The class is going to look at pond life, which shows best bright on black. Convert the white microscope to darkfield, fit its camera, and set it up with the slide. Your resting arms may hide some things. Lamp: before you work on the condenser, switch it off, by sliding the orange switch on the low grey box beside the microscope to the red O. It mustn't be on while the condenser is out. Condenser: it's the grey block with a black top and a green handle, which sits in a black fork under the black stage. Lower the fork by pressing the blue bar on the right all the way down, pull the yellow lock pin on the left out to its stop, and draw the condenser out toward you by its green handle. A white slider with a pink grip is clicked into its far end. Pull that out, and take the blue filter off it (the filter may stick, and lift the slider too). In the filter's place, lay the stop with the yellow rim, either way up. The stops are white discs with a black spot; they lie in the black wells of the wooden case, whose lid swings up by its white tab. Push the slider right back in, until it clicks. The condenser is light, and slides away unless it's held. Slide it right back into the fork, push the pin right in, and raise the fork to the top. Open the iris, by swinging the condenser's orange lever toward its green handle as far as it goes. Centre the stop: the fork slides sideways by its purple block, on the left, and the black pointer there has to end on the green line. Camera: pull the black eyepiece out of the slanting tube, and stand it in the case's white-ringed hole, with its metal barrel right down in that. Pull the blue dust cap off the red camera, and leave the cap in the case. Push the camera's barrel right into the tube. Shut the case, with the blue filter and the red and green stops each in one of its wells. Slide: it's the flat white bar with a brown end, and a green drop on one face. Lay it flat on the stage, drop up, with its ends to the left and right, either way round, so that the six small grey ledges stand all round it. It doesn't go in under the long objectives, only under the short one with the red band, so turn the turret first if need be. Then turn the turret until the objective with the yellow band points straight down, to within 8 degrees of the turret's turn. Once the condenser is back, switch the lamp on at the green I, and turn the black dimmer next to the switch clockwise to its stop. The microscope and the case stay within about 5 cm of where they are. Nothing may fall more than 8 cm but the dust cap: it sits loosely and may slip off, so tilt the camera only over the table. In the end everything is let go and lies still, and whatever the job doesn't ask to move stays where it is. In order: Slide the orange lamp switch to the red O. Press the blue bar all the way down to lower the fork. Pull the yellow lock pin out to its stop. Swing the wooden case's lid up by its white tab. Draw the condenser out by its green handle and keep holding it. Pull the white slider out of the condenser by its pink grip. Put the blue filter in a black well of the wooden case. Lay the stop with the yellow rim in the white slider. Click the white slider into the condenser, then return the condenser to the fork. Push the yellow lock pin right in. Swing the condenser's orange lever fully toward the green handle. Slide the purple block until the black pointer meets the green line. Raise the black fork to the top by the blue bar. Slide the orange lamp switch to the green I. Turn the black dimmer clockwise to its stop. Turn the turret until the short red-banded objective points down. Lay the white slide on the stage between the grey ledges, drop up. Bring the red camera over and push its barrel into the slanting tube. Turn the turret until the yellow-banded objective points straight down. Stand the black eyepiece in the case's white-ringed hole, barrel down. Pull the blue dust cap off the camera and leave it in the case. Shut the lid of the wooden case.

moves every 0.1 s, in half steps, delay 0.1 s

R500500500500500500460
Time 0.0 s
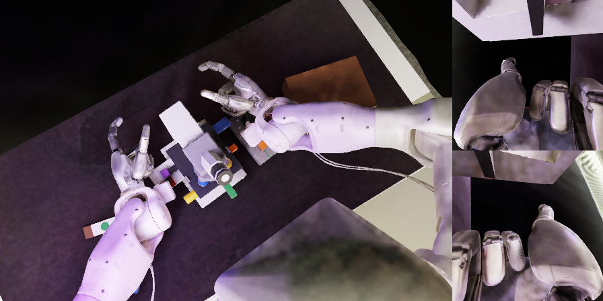C578 R484698331401486496512436424094e602665294 L446705308539494592429562534095e432659190

R500500500500500500460
R500500500500500500460
R500500500500500500460
R500500500500500500462
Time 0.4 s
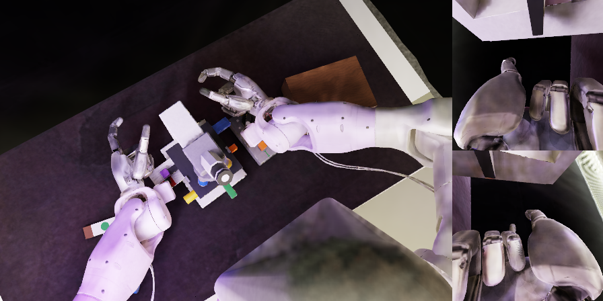C578 R484698331401486496512436424027e602665294 L446705308539494592429562534095e432659190

R500500500500500500485
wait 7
R500500497e501500498
R496496488503494500500e504502498
R493490478504486498500e509504494
